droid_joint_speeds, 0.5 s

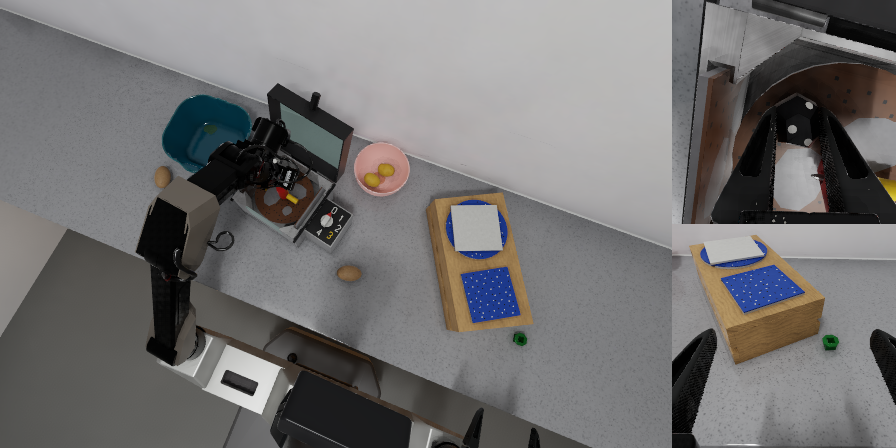R joints 0 -1 -1 0 0 -1, 131 -337 205, 99 4 -11, 4 -100 -1, 100. L joints -7 120 -96 40 0 -9, 452 297 109, 35 2 -94, 4 -100 -1, 27. Camera 204 38 907, 22 9 -97, 38 -92 0

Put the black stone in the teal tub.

[0.00, 0.00, 0.00, 0.00, 0.00, 0.00, 0.00, 0.00, -0.04, -0.47, 0.51, 0.00, 0.00, 0.81]
